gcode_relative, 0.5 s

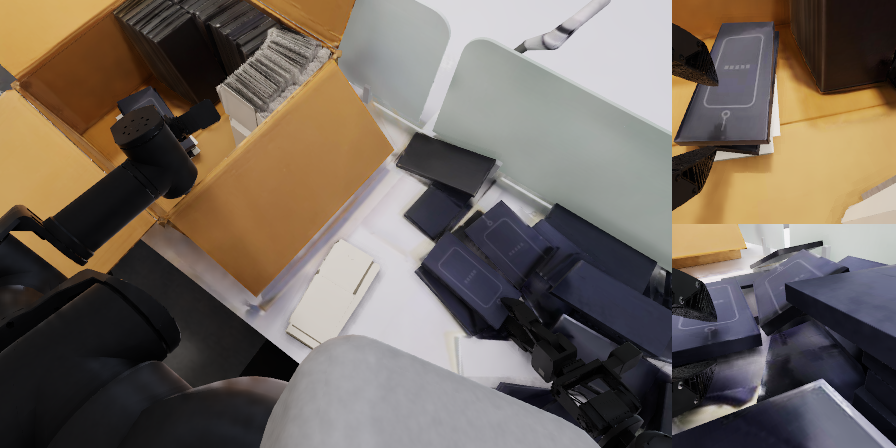R 439 -165 28, 41 71 -57, -33 -47 -82, 40. L 293 677 72, 19 50 -84, -27 -80 -54, 61. Camera 132 63 900, 27 20 -94, 59 -81 0

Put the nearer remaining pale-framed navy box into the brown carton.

T1 G91 G1 X-2.9 Y-4.2 Z8.5 A2.3 B-0.6 C0.0 S3.2
T2 G91 G1 X-0.3 Y-3.2 Z22.1 A0.2 B-0.1 C-0.2 S62.5
